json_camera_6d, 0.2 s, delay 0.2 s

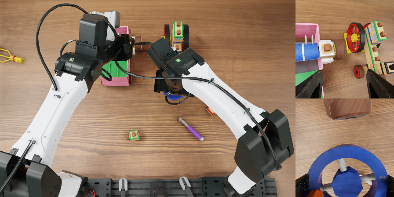R 87 -37 818, 6 13 99, 99 14 -8, 77. L -70 -167 746, 38 -41 83, 91 3 -40, 50. Camera 905, -1 -32 -95
{"right": {"position": [0.087, -0.037, 0.818], "rotation": [0.148, -0.982, 0.117, 0.987, 0.139, -0.080], "gripper": 0.077}, "left": {"position": [-0.070, -0.167, 0.746], "rotation": [-0.138, -0.911, -0.390, 0.914, 0.035, -0.404], "gripper": 0.050}}

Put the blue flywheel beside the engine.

{"right": {"position": [0.065, -0.006, 0.837], "rotation": [0.182, -0.982, 0.057, 0.981, 0.177, -0.075], "gripper": 0.037}, "left": {"position": [-0.069, -0.168, 0.746], "rotation": [-0.138, -0.910, -0.391, 0.914, 0.035, -0.404], "gripper": 0.050}}
